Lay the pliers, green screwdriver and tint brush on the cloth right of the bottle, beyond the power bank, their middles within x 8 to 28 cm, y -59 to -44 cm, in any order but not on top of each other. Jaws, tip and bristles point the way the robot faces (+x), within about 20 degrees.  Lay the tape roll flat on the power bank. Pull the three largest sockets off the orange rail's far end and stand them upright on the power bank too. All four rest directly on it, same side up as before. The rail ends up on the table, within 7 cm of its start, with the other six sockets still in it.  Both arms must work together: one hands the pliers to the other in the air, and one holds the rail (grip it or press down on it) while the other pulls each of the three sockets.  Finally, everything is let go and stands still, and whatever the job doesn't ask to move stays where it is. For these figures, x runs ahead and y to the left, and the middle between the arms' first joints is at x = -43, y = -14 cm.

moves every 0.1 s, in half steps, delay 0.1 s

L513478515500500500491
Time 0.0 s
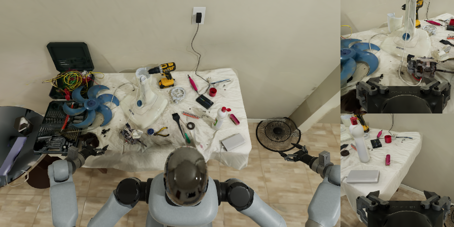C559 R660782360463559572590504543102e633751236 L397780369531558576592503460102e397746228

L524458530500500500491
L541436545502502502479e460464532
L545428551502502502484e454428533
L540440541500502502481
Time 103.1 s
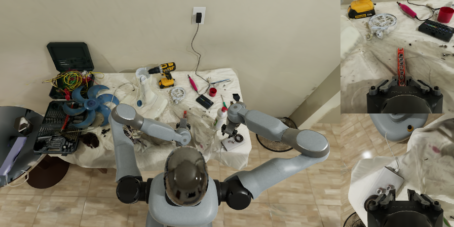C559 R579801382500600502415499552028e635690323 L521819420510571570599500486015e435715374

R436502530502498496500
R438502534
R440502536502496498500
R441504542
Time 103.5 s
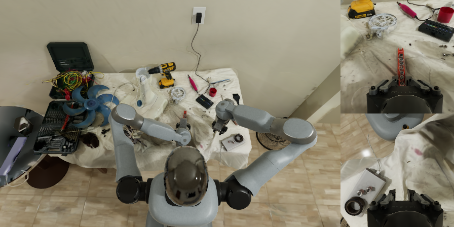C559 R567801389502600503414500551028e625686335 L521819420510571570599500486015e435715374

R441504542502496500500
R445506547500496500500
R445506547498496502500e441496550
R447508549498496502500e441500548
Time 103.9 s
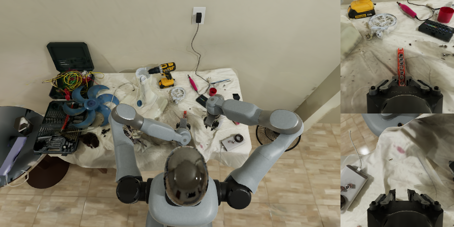C559 R555802398501600503412500548028e615686345 L521819420510571570599500486015e435715374

R451508553500494500500
R451510553498494500500
R451508553498494502500
R453510555498492502500
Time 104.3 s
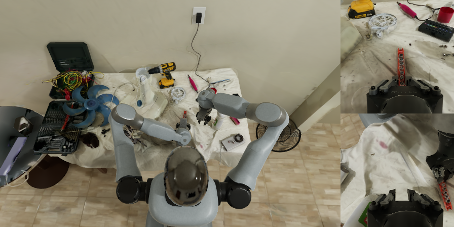C559 R545804408501600502410500544028e604688354 L521819420510571570599500486015e435715374

R453512555498492502500
R453512555498492500500
R455512553498492500500
R453512553498490500500
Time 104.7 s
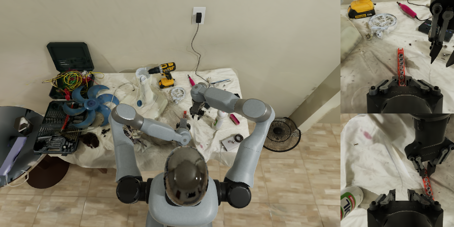C559 R536806418500600500408500538028e593693362 L521819420510571570599500486015e435715374

R453514553498490500500
R449514553500490500500e454552533
R449514551502490500500e458556529
R456526537500492502500
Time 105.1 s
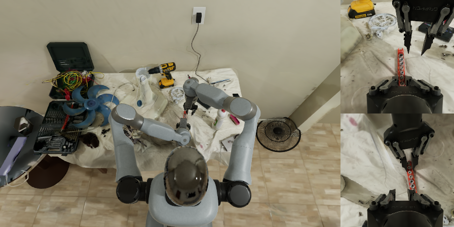C559 R526808429500600500405500531028e583701368 L521819420510571570599500486015e435715374

R466534526500492502500
R485524513
R496520504e503532508
R500522502e512534507
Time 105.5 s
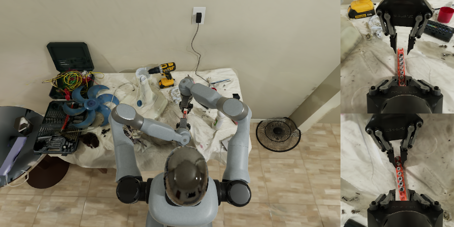C559 R522812432500600501404500527028e579707371 L521819420510571570599500486015e435715374

R498520496498502500473
R500506498500502500473
R500500502500500500483
R500500500500500500490
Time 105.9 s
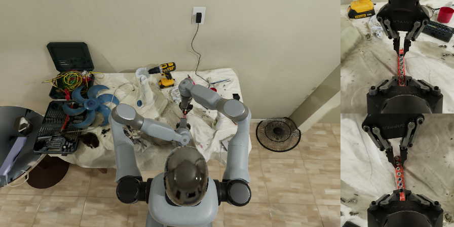C559 R522815432500600500404500527011e580710371 L521819420510571570599500486015e435715374

R500500500500500500490
R500502500500500500490 L500500500500500500490
R500486500 L500500500500500500504
R500470500
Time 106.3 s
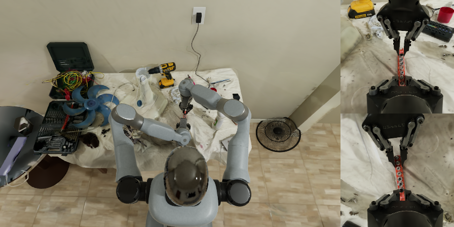C559 R522814432500600500404500527011e580709371 L521819420510571570599500486015e435715374

R500460502
R500462502
R502478500
R502490500
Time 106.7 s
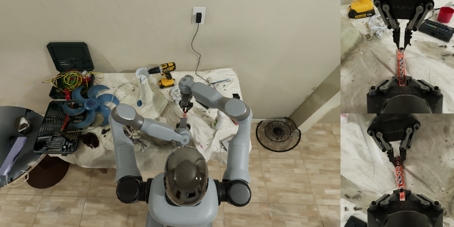C559 R522808432500600500404500527011e581707370 L521819420510571570599500486015e435715374

hold
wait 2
R517492481
R532486462502502500490
R543484455502504498490
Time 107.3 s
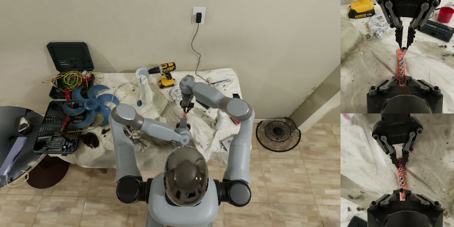C559 R525806429499600500404499528011e585704368 L521819420510571570599500486015e435715374

R543486449
R545488449502502498490
R545488449
R545490447502504500490
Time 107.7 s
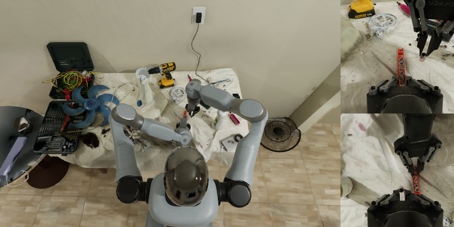C559 R534803419501600502405500530011e597699363 L521819420510571570599500486015e435715374

R545492449
R545494449502502500490
R545496449502504498490e543470461
R547496447e541470460
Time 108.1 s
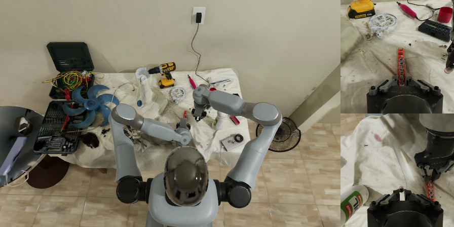C559 R543802409501600503406500533011e608695355 L521819420510571570599500486015e435715374

R549496449500502500490
R549500451500504500490
R549502451
R549502451500504500490
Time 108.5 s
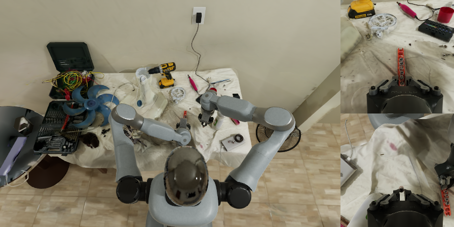C559 R553801399501600503406500535011e617692347 L521819420510571570599500486015e435715374

R549502451
R551504453
R551504453500502500490e541496450
R553504453e539496448
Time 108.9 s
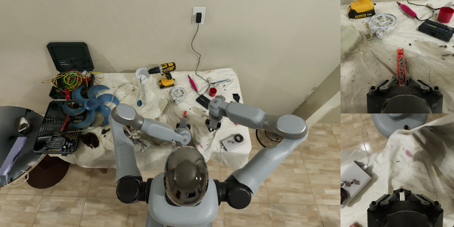C559 R563801390501600503407500537011e627692337 L521819420510571570599500486015e435715374

R553502455498502500490
R553504457
R555504459
R555504457496500502490
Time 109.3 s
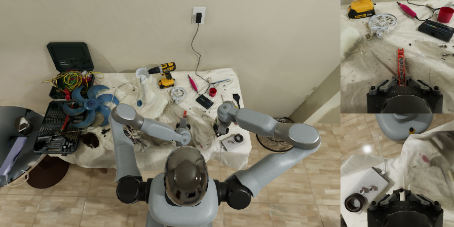C559 R574801381501600503407500537011e635693326 L521819420510571570599500486015e435715374

R555502457
R556504463
R554506463498500502490e530514438
R538520474e514506465
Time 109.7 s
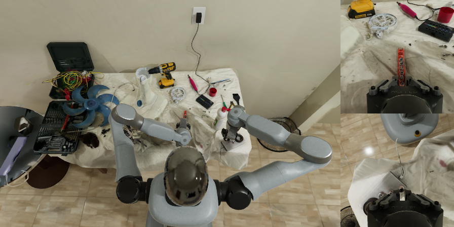C559 R585802373500600500407500537011e643698315 L521819420510571570599500486015e435715374

R521532487
R509534491
R502532492
R500518496498500500517
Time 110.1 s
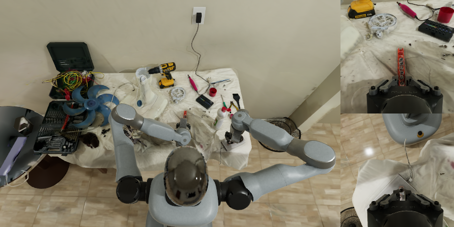C559 R588808372500600501407500537011e644699312 L521819420510571570599500486015e435715374

R500508496498500500517
R500504500500500500514
hold
hold
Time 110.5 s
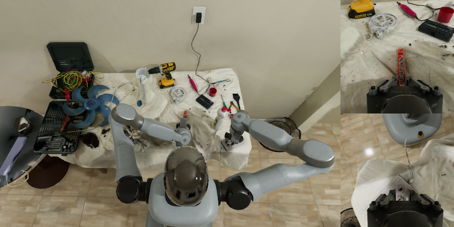C559 R588808372500600500407500537027e644699312 L521819420510571570599500486015e435715374

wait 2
R500470500
R500440500
R500424506
R500426506e489460479
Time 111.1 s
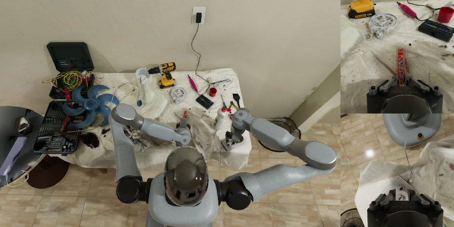C559 R588800371500600499407500537027e644697310 L521819420510571570599500486015e435715374

R500454506e489468489
R504484506
R502500500
hold
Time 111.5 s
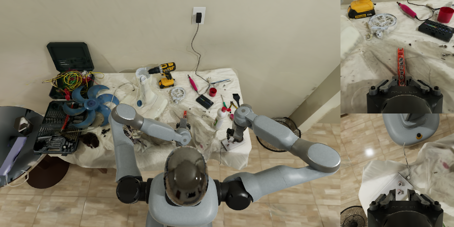C559 R588794372500600500407500537027e643693307 L521819420510571570599500486015e435715374

hold
L500500500500500500519
L500500500500500500519
L500500500500500500515
L500500500500500500505
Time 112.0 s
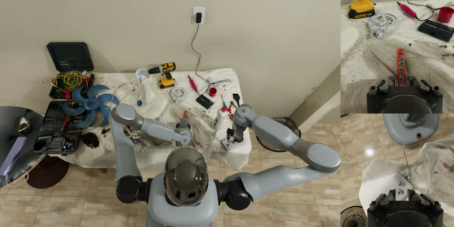C559 R588794372500600500407500537027e643693307 L521819420510571570599500486033e435715374

hold
hold
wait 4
L497482486
L494462472
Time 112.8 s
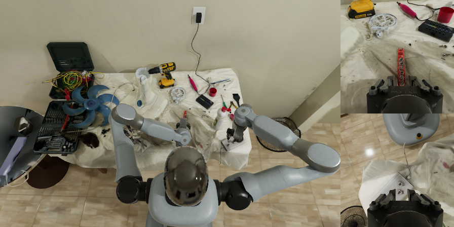C559 R588794372500600500407500537027e643693307 L520818420509571570599501487034e434714373

L492444459
L489438457
L482434465
L480432471
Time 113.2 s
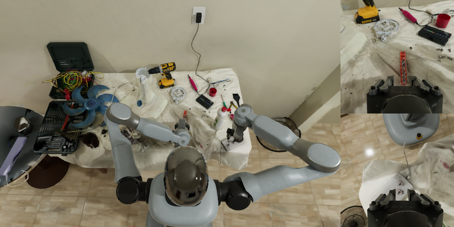C559 R588794372500600500407500537027e643693307 L517806413509571570599500487034e430707370

L479440479e474446474
L483450483e480448475
L491472489
L496492494
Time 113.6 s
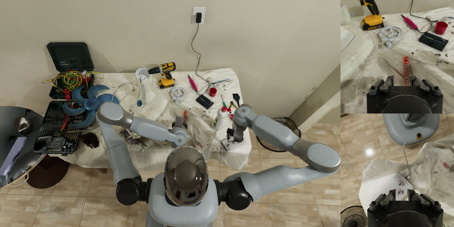C559 R588794372500600500407500537027e643693307 L513796411509570570599500487034e425699367

L500502494
hold
hold
hold
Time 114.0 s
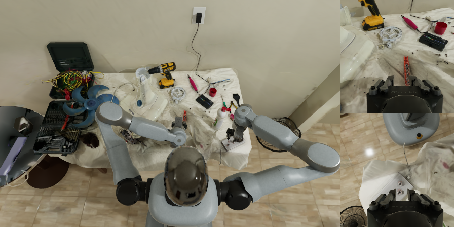C559 R588794372500600500407500537027e643693307 L513796410509571570599500486034e425698366

hold
hold
hold
hold
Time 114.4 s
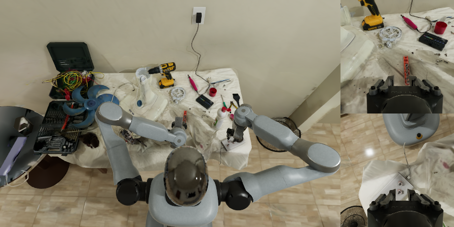C559 R588794372500600500407500537027e643693307 L513796410510571570599500486034e425698366

hold
hold
hold
hold
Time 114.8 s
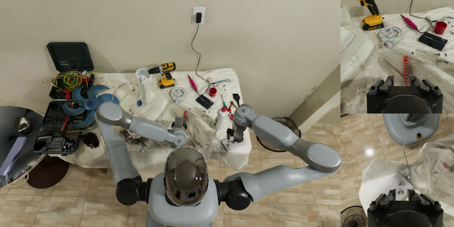C559 R588794372500600500407500537027e643693307 L513796410510571570599500486034e425698366

hold
hold
hold
hold
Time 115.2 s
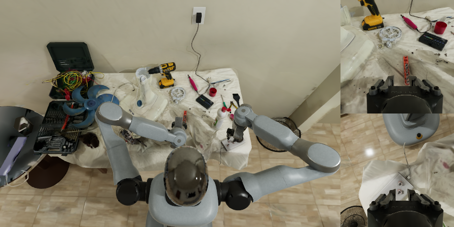C559 R588794372500600500407500537027e643693307 L513796410510571570599500486034e425698366

done
